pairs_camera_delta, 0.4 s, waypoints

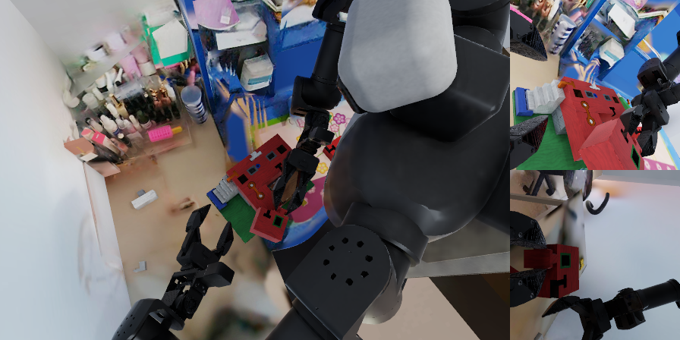R 72 104 869, -39 91 -15, -91 -41 -11, 26. L -95 117 864, 30 -69 66, 63 66 41, 73. Camera 1000, 0 -34 -94

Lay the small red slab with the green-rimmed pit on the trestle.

R: position x=+63 y=-69 z=+41 rotation rx=-5.9 ry=+17.9 rz=+17.7 grip=-26 | L: position x=+0 y=+0 z=+0 rotation rx=+0.1 ry=+0.1 rz=+0.1 grip=+1
